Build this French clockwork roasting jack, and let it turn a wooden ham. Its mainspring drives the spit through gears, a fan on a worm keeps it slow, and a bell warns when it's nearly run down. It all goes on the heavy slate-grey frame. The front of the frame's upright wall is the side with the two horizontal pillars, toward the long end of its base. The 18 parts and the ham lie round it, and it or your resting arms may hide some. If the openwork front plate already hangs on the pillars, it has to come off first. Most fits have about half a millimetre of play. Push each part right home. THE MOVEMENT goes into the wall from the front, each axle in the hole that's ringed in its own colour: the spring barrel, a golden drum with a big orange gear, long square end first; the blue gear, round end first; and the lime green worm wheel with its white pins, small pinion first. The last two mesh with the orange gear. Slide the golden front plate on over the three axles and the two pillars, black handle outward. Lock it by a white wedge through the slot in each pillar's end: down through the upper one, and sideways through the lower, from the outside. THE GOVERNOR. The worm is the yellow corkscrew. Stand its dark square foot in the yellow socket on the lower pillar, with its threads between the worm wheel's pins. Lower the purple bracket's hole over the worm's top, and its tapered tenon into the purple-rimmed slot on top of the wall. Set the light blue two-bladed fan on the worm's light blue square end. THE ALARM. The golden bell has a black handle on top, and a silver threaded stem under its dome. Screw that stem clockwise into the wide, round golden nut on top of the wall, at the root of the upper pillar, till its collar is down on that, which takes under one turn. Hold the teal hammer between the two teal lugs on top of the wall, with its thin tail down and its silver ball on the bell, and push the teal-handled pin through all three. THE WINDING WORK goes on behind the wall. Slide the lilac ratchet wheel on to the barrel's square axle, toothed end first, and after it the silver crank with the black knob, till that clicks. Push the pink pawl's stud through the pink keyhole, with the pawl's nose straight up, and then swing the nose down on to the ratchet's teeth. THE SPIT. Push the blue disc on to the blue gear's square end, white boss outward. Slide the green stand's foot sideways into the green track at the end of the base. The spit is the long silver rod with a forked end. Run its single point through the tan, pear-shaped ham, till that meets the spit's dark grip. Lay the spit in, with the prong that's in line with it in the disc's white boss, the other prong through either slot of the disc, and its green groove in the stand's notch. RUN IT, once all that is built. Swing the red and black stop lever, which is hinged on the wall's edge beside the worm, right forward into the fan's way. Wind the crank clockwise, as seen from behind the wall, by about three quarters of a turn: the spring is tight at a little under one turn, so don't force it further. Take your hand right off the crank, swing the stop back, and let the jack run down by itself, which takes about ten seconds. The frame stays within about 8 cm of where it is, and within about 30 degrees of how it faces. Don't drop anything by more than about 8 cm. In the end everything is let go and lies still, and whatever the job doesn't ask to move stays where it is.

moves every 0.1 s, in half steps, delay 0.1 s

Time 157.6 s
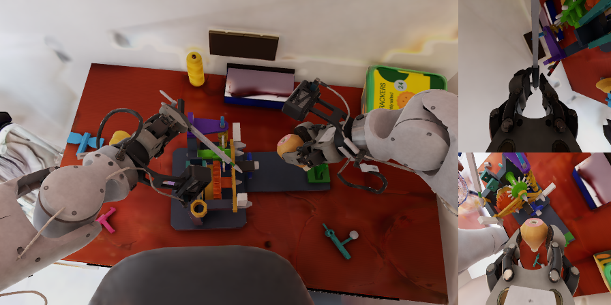C568 R531655317439577519554522581052e600581238 L479643326544548576452584475013e404566232

L547484541530512497490
L533492529520510498490
L531498529518510500490
L541484540526512499490
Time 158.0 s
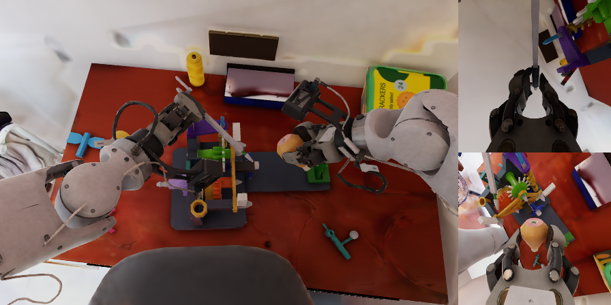C568 R531655317439577519554522581052e600581238 L486640333550534579453588493013e407568240

L532496531518508500490
L527496525516506498490
L529490525518508498490
L527494523516508500490
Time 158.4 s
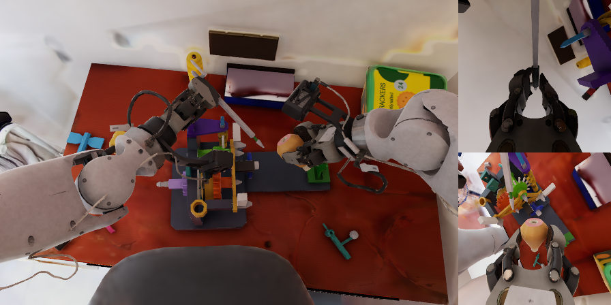C568 R531655317439577519554522581052e600581238 L493637339556521580454588509013e413570247

L522496522514506498490e511516529
L514498515508504499490e504514522
L513500509504502500490
L517496504
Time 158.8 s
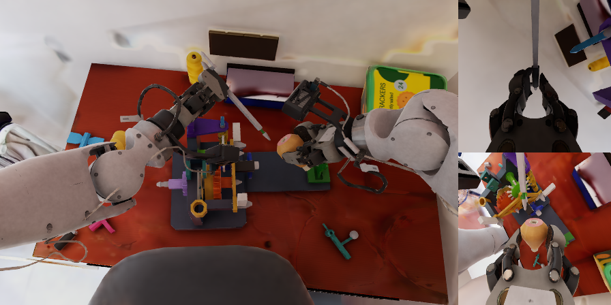C568 R531655317439577519554522581052e600581238 L497637343559515580455587518013e416572252

L518498502504502500490
L515498504
L513500505
L513498505504502500490
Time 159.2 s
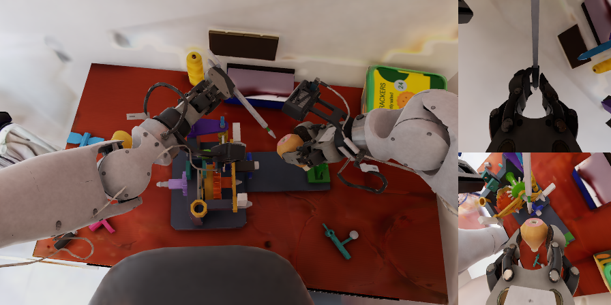C568 R531655317439577519554522581052e600581238 L500636344560513579455587520013e418573254

L511498505
L506502501
hold
hold
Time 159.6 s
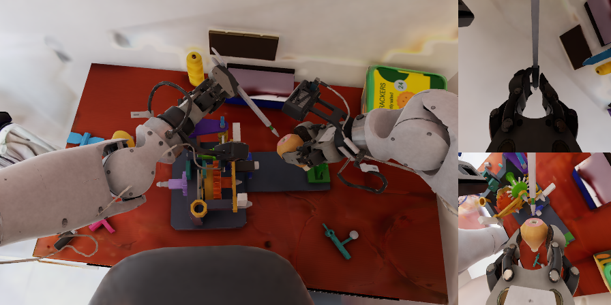C568 R531655317439577519554522581052e600581238 L501636345560511579455587522013e419573255

hold
R498502500
R494504503500500502490
R492504503
R492504503
R492500505
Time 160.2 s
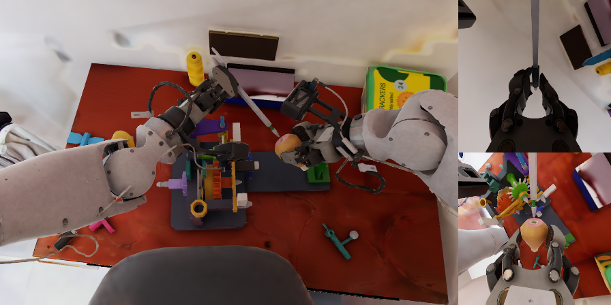C568 R530655318439577519554523581052e599581238 L501636345560511579455587522013e419573255

R495498507
R493496509
R491494509
R491494509
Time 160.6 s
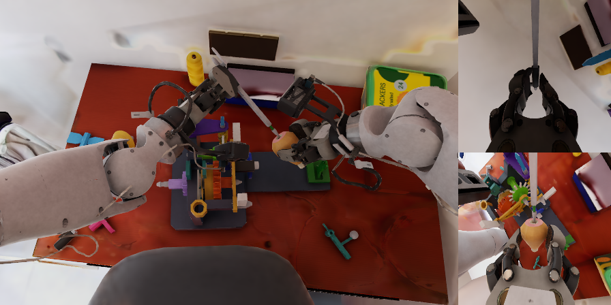C568 R529654319438576519553523581052e598581239 L501636345560511579455587522013e419573255

R491494509
R491496509
R491496509
R491496509
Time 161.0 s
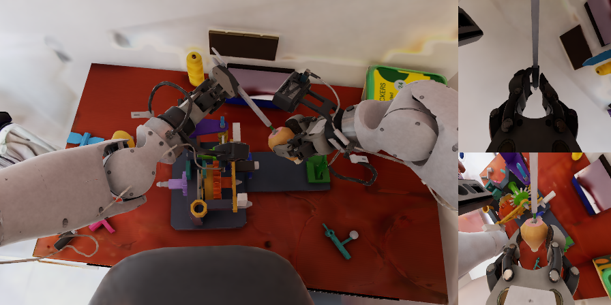C568 R527653321438576519554523581052e597580241 L501636345560511579455587522013e419573255

R491494509
R489494509
R489494509
R491494509
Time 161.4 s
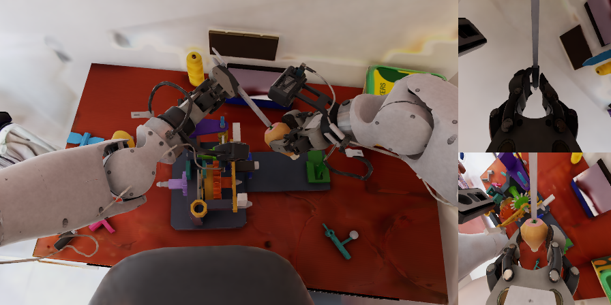C568 R525651322439577519554523581052e595580242 L501636345560511579455587522013e419573255

R491494509
R491494509
R489494509
R489494509
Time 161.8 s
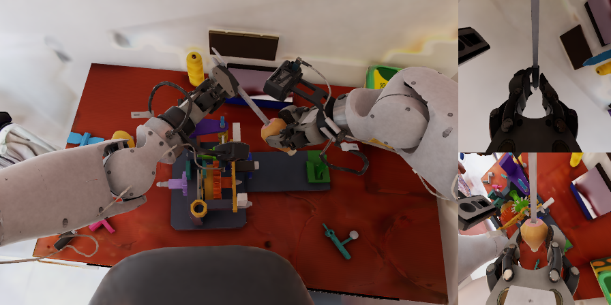C568 R523650324439577519554523581052e593579244 L501636345560511579455587522013e419573255

R491496507
R493496507
R491494509
R489492509
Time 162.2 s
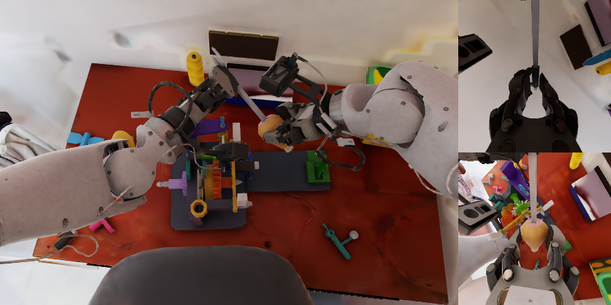C568 R522649325439577519554523581052e592579245 L501636345560511579455587522013e419573255

R489492509
R491494509
R489494509
R489492511
